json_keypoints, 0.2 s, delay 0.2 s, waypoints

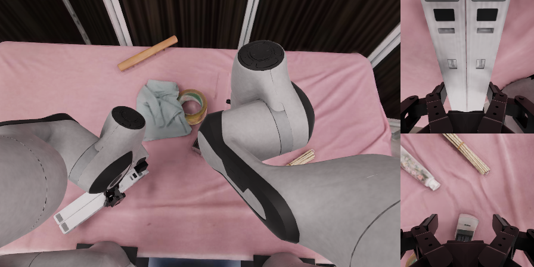R 343 -114 184, -4 -11 -99, -98 21 2, 80. L 194 273 68, -35 38 -86, -73 -68 0, 58. Camera 90 1 853, 36 1 -93, 6 -100 1
{"right": {"points": [347.6, -101.1, 303.3, 391.6, -125.1, 183.3, 294.1, -103.7, 184.9]}, "left": {"points": [236.4, 227.5, 171.3, 165.8, 246.3, 68.3, 223.1, 299.2, 68.3]}}

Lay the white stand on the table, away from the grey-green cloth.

{"right": {"points": [366.3, -21.1, 231.8, 405.4, -60.2, 114.1, 311.3, -26.4, 114.1]}, "left": {"points": [223.6, 243.4, 130.8, 164.7, 271.8, 28.4, 190.6, 299.6, 28.2]}}
